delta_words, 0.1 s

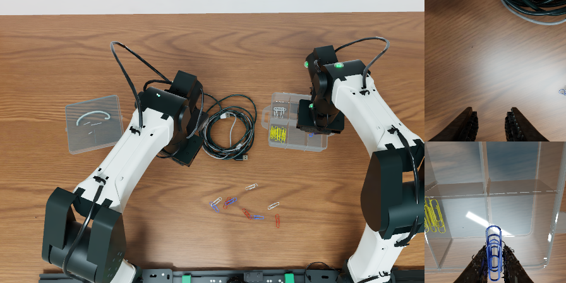R 220 826 322, 0 100 -3, 99 -1 -15, 7. L -102 784 249, 0 100 -2, 87 0 -49, 17. Camera 897, -3 94 34, 100 3 0

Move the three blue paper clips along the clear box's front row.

R right 17 near 4 ccw 1 close 7 L right 0 open 1
